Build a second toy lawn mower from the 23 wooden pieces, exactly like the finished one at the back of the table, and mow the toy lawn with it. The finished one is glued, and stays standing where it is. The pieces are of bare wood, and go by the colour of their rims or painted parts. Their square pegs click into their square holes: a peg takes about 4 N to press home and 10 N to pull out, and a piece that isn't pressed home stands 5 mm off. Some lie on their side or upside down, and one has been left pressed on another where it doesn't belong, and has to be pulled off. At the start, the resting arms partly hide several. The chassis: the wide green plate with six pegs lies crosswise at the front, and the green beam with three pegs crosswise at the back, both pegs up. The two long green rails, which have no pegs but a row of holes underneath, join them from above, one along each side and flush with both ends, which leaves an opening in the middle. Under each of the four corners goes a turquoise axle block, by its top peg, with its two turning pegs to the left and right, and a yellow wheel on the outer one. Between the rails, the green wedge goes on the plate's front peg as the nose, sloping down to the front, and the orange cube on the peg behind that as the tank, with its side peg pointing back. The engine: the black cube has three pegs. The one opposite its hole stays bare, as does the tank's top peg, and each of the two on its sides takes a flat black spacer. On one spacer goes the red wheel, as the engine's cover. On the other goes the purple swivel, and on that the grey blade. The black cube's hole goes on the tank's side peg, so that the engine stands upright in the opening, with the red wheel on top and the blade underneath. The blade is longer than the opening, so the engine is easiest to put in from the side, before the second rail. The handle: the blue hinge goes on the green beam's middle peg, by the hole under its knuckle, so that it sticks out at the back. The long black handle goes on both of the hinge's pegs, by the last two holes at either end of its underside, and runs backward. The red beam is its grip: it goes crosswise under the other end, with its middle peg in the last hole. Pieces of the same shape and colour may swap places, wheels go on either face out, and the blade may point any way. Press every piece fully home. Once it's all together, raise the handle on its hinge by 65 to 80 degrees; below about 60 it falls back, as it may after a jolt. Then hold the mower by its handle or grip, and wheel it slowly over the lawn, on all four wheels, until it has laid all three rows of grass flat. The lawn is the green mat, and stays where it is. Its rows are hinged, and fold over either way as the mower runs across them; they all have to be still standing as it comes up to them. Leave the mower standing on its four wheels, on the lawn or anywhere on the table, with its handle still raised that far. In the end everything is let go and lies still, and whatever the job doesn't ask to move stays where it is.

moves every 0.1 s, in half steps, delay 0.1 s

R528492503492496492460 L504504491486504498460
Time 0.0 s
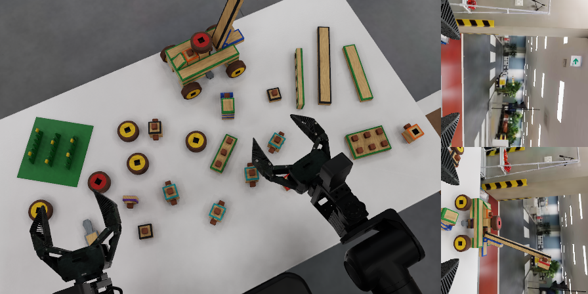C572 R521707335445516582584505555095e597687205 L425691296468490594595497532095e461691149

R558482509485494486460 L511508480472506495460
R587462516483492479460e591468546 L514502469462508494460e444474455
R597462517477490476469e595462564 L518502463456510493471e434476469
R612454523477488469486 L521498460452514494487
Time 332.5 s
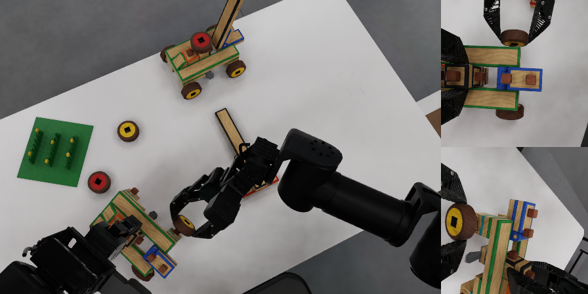C572 R476730280441572463425469559052e590680264 L451719276517594530437533430031e397646184

R495500497
R495500497
R495500497500502502490
R493500494497502503490
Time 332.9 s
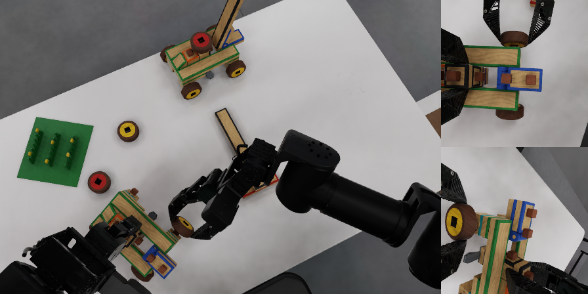C572 R475731280441572463426469559051e590680263 L450719276516594530437533430031e397645184

R494502490497502505490
R494502490497502505490
R495504486495502505490 L503498503
R494504484494502507490 L503496503
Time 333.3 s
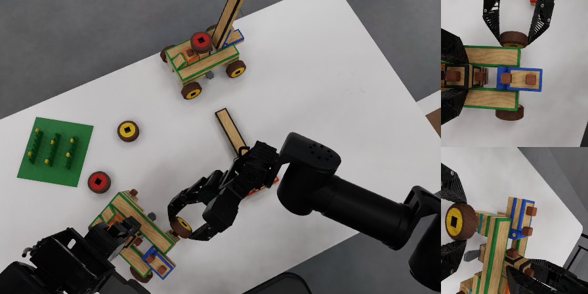C572 R474731279438569463428467561051e590681262 L450719276516594529437533430031e397645183

R495506486495502505490 L501498502
R495506486495502505490 L501498502
R493506486 L501498502
R494506484 L501498502
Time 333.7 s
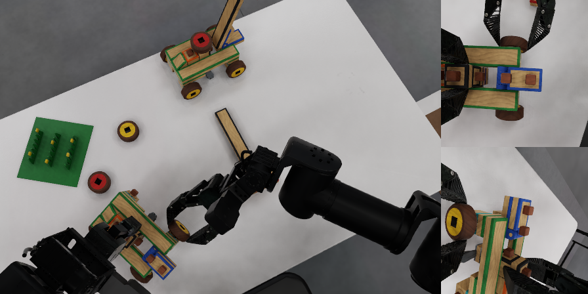C572 R473732278435566463430466563052e590682261 L450720275516594529437532430031e397645183

R492506482 L503498505
R493506480 L503496503
R491506477 L505496503
R491506477 L505494505
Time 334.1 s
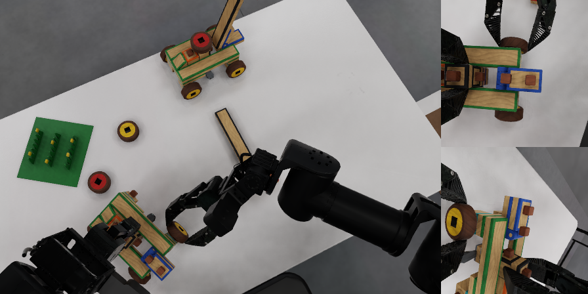C572 R472733277435566463430466563052e590682260 L449720275515595529437532429031e397646183

R489504477 L507494506
R489504479 L507494506
R500500500500500500490 L507494506
R500500500 L509494506
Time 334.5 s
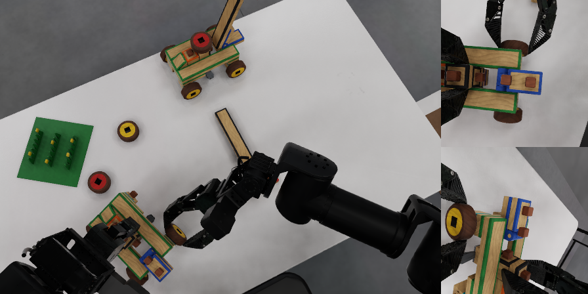C572 R471733276435566463430466564052e590682260 L449720275515595528437531429032e397645183

R500500498 L509494506
L509494506
R503496503503498497490 L509494506
R506494508503496495490 L509494504
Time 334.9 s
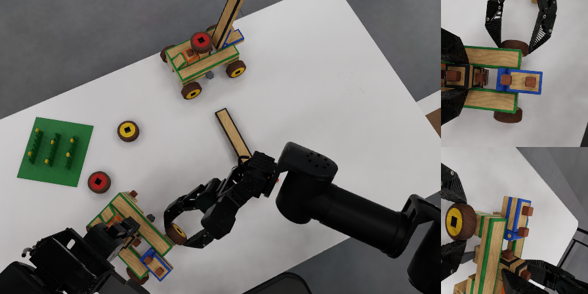C572 R472733277435567464430467563052e589682260 L449720275515594529437532429032e397645183

R506492510506496493490 L507494504
R506492510506496493490 L504496501
R506490510505496495490
R505490512503496495490
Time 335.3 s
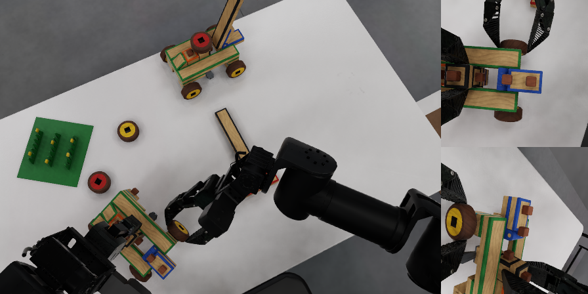C572 R473732278439571464427468560052e589681262 L451719276517594530437534430032e397646184

R504494509
R500496508 L497504497
R501500504 L497504497
L497504497
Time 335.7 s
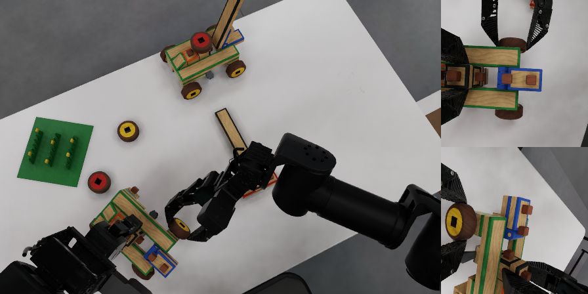C572 R474731279441572464426469559052e589681263 L451719276517594530437534430031e397645184

L497502497
L497502497
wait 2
R500498502502500500517
R500498502502500500517
R500498502500500500516
R500498500500500500508
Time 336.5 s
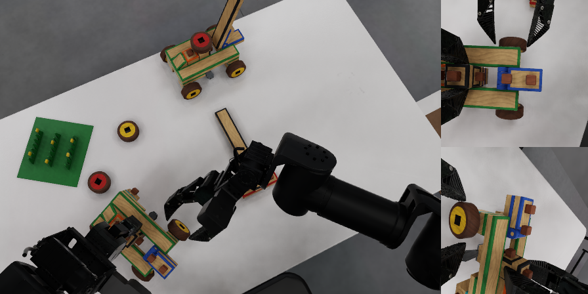C572 R474731280441572464426468559065e589680264 L451719276517594530437533430031e397645184

R507490504
R514480508
R530464518
R542452523
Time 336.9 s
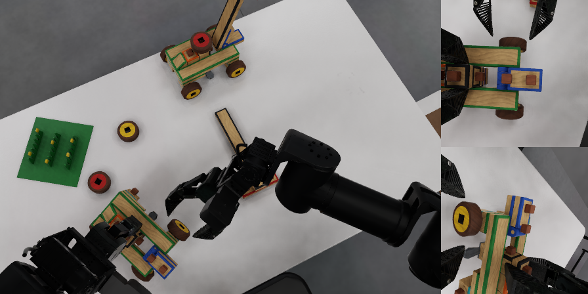C572 R477727282441572464426468559068e591679264 L451719276516594530437533430031e397645184

R529468518
R511490507
R503500497
R501500496
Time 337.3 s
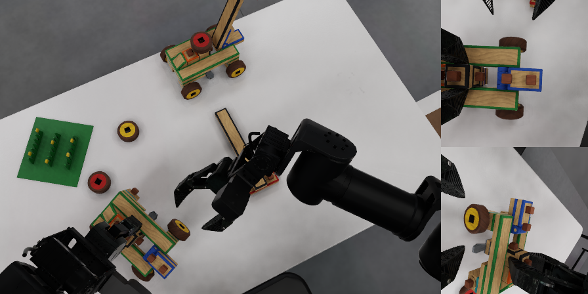C572 R480723284441572465426468559068e594677265 L451719276517594530437533430031e397645184

hold
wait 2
R486508521515488500500
R474514543532478498500
R461516562546470499500
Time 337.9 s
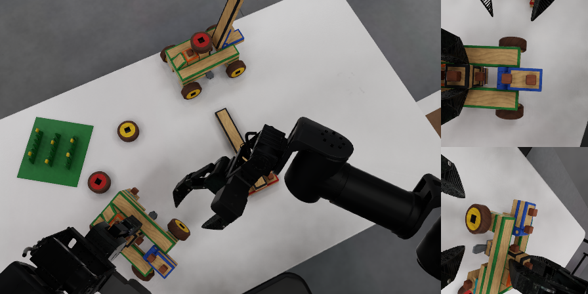C572 R478725288444576468421463549068e590676268 L451719276517594530437533430031e397645184

R456516565552464499500
R453518571558462498500
R450516574562460499500
R451518576563458498500
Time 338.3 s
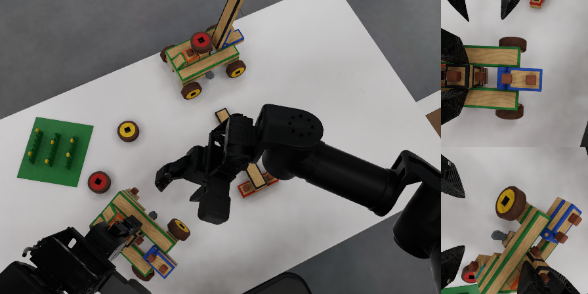C572 R469729302450586488413451509068e579671277 L451719276517594530437533430031e397645184

R451518576563456498500
R450518576563456498500
R451518576563458498500
R452518574563458498500
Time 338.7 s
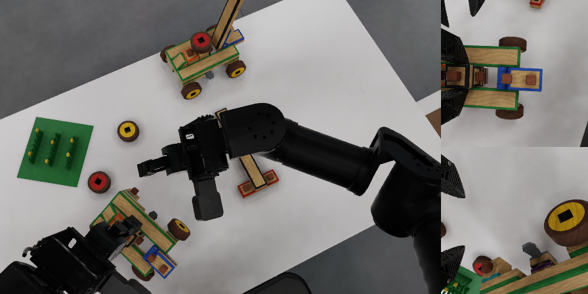C572 R459733318451586513418459461068e569664284 L451719276517594530437533430031e397645184

R453518571563458498500
R454518565559460497500
R457518561555462496500
R462516558548468498500
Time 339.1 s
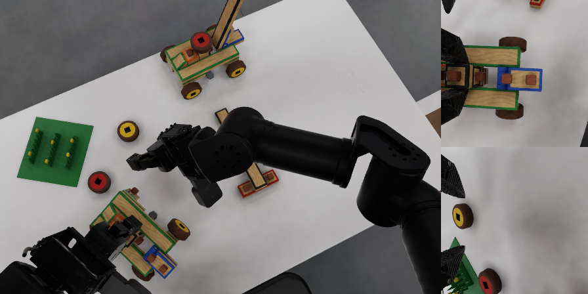C572 R450736331445577534434485426068e562660286 L451719276517594530437533430031e397645184

R466516553540472498500
R482512530521484497500
R493502511507496498500
R497496503
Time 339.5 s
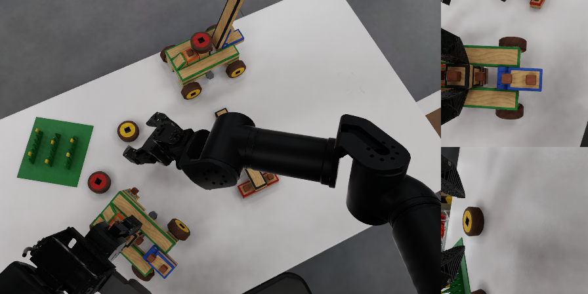C572 R446738338442571539443499418068e557659286 L451719276517594530437533430031e397645184

hold
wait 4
R490512508
R480526513500498498500
R473536518
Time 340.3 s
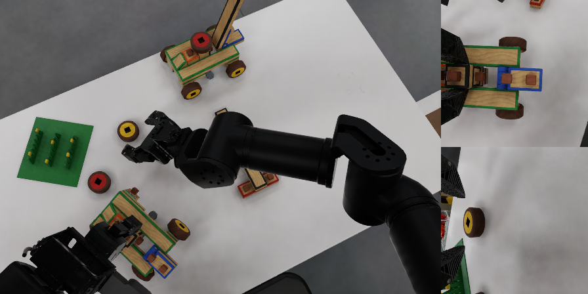C572 R444741339442571539444500417068e553659285 L451719276517594530437533430031e397645184

R468536521
R476528514
R483518508
R492510506
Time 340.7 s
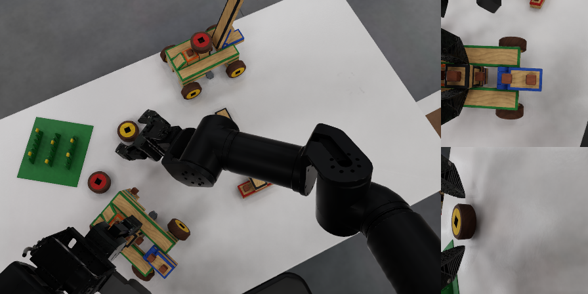C572 R439746342442571539444500417068e543659282 L451719276517594530437533430031e397645184

R495506503
R498502501500500502460
R498500500500500502460
R502502500500500500460
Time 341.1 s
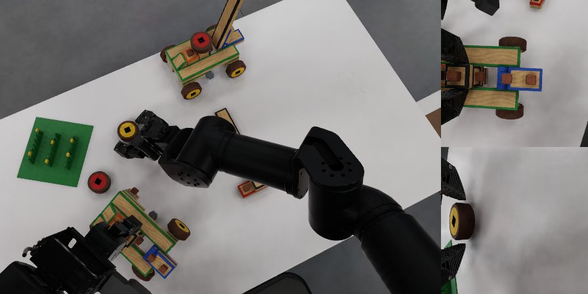C572 R438746343441571539444500417051e541659281 L451719276517594530437533430031e397645184

R502502500500500500460
R502502500500500500460
R502502500500500500460
hold
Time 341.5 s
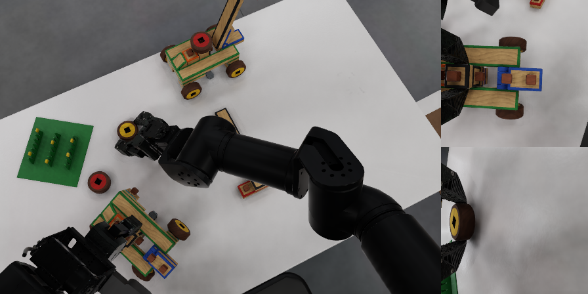C572 R438747343441571539444500417051e544658282 L451719276517594530437533430031e397645184

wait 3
R505466497497500505490
R508430494493498511490
R533406475487496528490
R556398459481496543490
R595418444477496548490 L511496505504512491490
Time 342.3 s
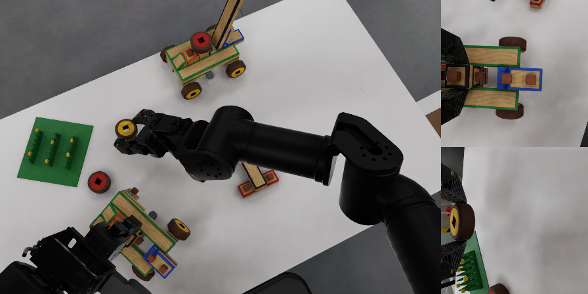C572 R443731337428562531448482417051e563658286 L451719276517594530437533430031e397645183

R606426434477496550490 L521492507508522484490
R612436426475496549490 L520486511512526478490
R613440422473496549490 L521482514512530476490
R604450417472496553490 L519484513510528478490
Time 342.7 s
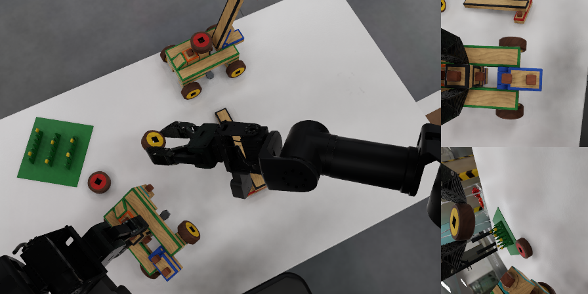C572 R463715322409536519464451421051e595661281 L456717277537588531431548446031e397644184

R592456414471496555490 L521486516509524480490
R538498425477496540490 L516490510505514487490
R488528441485498525490 L503496505
R472520466492500514490 L501496502
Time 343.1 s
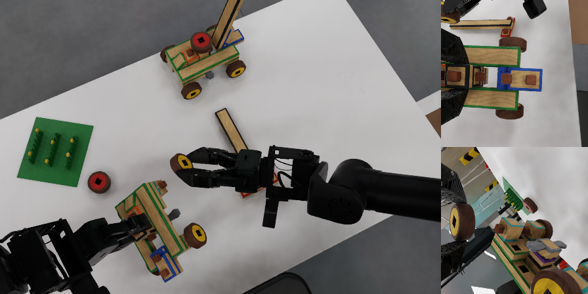C572 R473712309401509513484432429051e608664272 L458716278548583530430556455031e397644186

R487508484497500505490 L503496503
R498498501 L503496503
R498496501 L503496503
R498496501 L504496501
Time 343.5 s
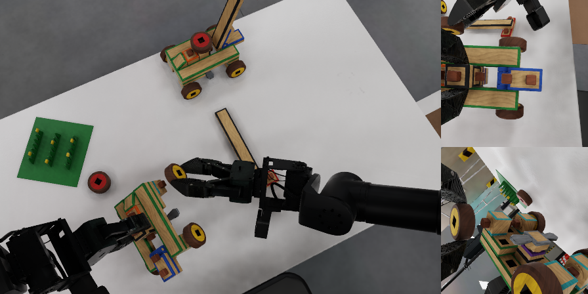C572 R471713307401507513486430430051e605667270 L458715279548583530430556455031e397644186

R498496501 L504498501
R498496500
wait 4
R489506495499498498490
R478510490497496495490
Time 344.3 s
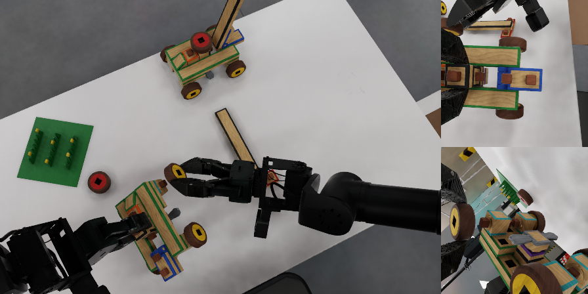C572 R471713306401508512486430430051e605668270 L459715279548582530430557456031e397644186

R480510491
R487508495
R494508499
R498504500
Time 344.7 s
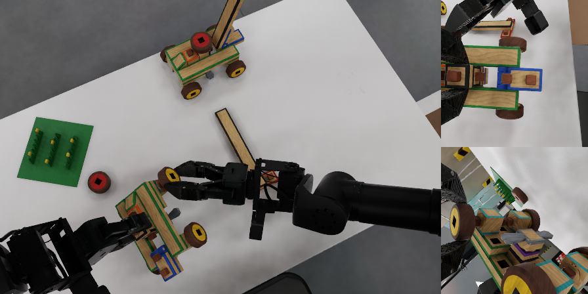C572 R467715305401509511486429431051e603668271 L459715279548582530430557456031e397644186

hold
hold
R500504500502502500490
R500504500
R499506498
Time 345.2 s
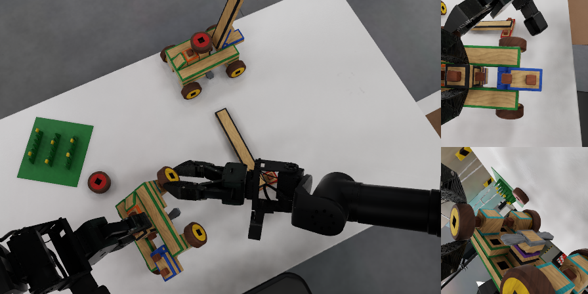C572 R467715305401508512486430430051e603669270 L459715279548582530430557456031e397644186

R499506498
R497504497500500502490
R495504497
R495506497497500503490
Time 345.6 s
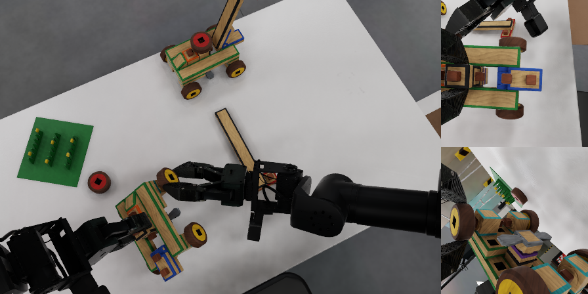C572 R467716305401508511486430430051e602670270 L459715279548582530430557456031e397644186

R495506497
R495508497497498503490
R495508497495496503490
R495510497495496503490
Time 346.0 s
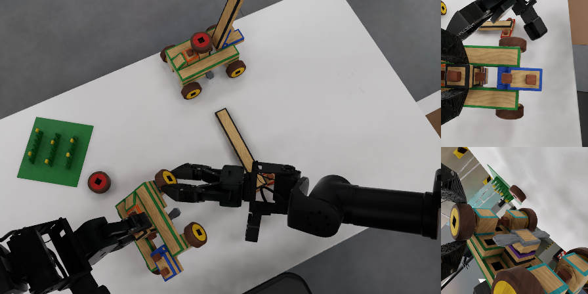C572 R466717304401506510489428432051e600671270 L459715279548582530430557456031e397644186

R493508494495498503490
R492510492495498503490
R492510490495496503490
R490512489
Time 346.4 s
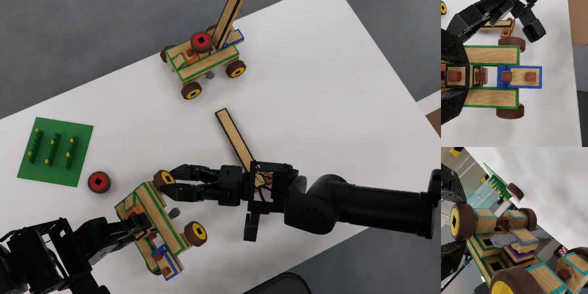C572 R465718304400504508492425434051e598672270 L459715279548583530430556456031e397644186

R490512489
R491512487
R491512485
R492514483
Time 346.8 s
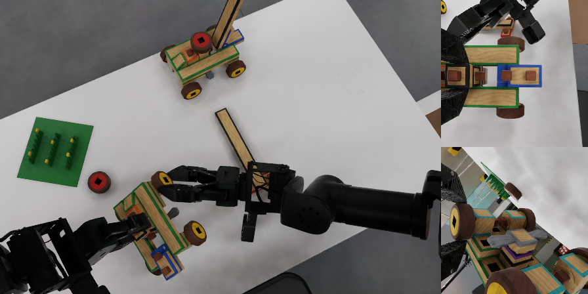C572 R463719304400503508492425434051e597673270 L458716279547583530430556455031e397644186

R492516482 L504496501
R491516479 L506496501
R489518477 L506496501
R488518476 L508494502
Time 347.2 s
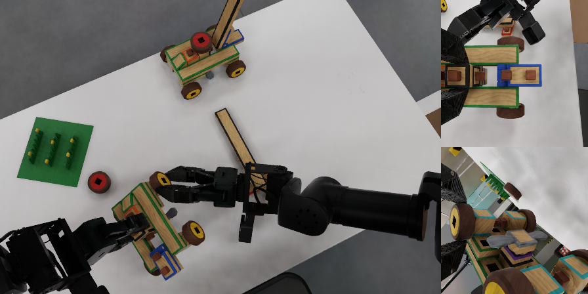C572 R462719304400503509492426434051e595674269 L457716279547583530430555455031e397644186

R488518474 L510494501
R500500500500500500490 L512492503
R500500500 L512492503
L514490503
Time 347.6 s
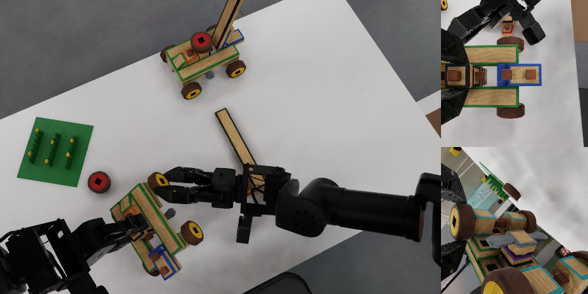C572 R462720304400503509492426434051e595674269 L457716279546583530430555455031e397644186

R497504495 L512492501
R508490502508506494490 L510492501
R518476511515512489490 L510494501
R517482506510508492490 L510494501
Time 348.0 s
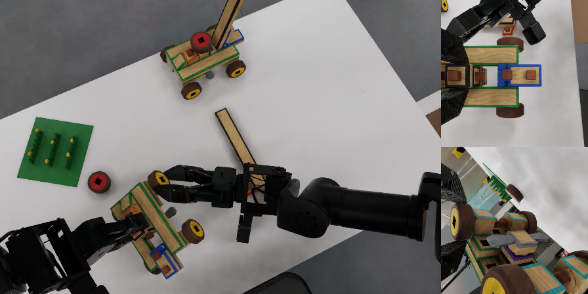C572 R463717305401506513487430430051e597673269 L458715279547583531431556455031e397644186

R510496502 L505500497
L499504496
L499504496
L499504498
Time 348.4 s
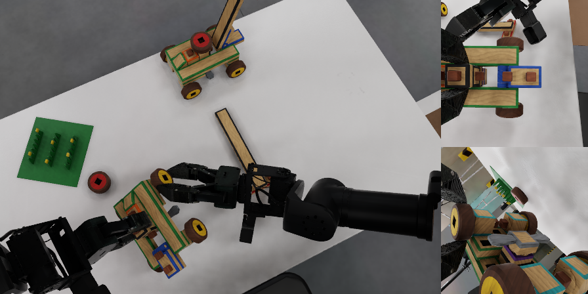C572 R464717304401507514485430430051e599672270 L459715279548582530431557456031e397644186

L499504498
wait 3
R501500502500500500517
R501500502500500500517
R501500502500500500516
R499496498500498502508 L497500503
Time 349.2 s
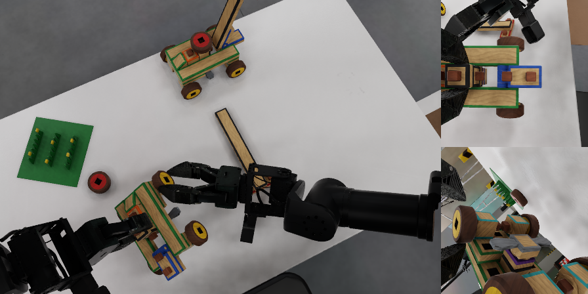C572 R464717305401508514484431430065e600671269 L459715279548582530430557456031e397644186

R512494495 L497500503
R524496494
R550496490
R569496487
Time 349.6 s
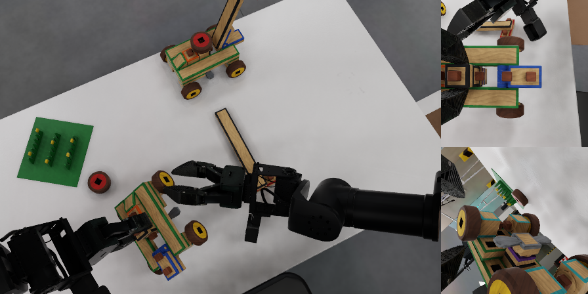C572 R469716304401507514486431429067e603670269 L459715279548582530431557456031e397644186

R550498492
R517500496
R499496496
R499498498
